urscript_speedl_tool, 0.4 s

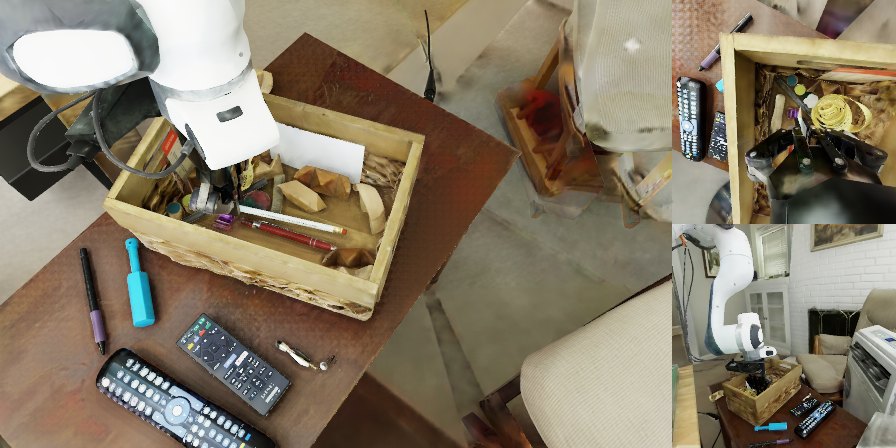R -130 500 283, -6 99 -9, 22 10 97, 6. Camera 545, -1 89 45, 100 1 0

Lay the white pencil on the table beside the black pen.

speedl(in_tool([0.001, -0.002, 0.001, 0.00, 0.00, 0.00]), a=5)
rq_move(254)
